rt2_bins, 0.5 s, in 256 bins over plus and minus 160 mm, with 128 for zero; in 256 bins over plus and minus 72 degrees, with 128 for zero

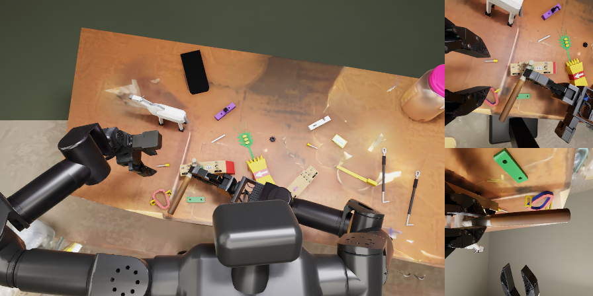R 352 145 70, 45 87 -21, 14 17 98, 19. L 352 270 180, 2 -34 -94, -100 -3 -1, 54. Camera 13 58 1315, 32 -1 -95, -1 -100 1

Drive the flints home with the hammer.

0 128 129 140 128 128 128 255 128 128 128 128 128 128 120
